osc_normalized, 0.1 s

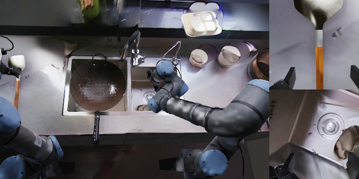R 480 -217 230, 12 6 -99, -91 -39 -13, 87. L 490 602 313, 1 0 -100, 9 -100 0, 88. Camera 0 0 1396, 36 -9 -93, -4 -100 8

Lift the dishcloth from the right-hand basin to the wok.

[-0.060, 0.041, -0.131, -0.004, 0.030, -0.087, -0.99, 0.000, 0.000, 0.000, 0.000, 0.000, 0.000, -1.00]
